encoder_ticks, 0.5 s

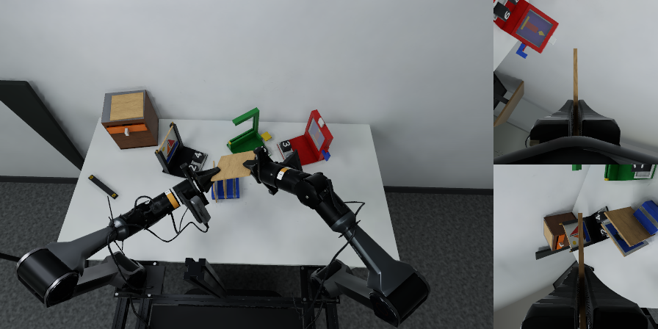R joints 36 67 -60 21 34 69, 265 -52 314, 53 65 -54, -43 -34 -83, 5. L joints -32 68 -23 29 -48 35, 255 41 281, 60 -80 2, 42 34 84, 5. Camera -98 -50 1001, 47 1 -88, 3 -100 1
2458,2810,1367,2292,2438,2836,5,1682,2820,1783,2381,1496,2451,5

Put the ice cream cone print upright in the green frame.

2433,2772,1363,2309,2486,2815,26,1682,2820,1783,2381,1498,2452,0
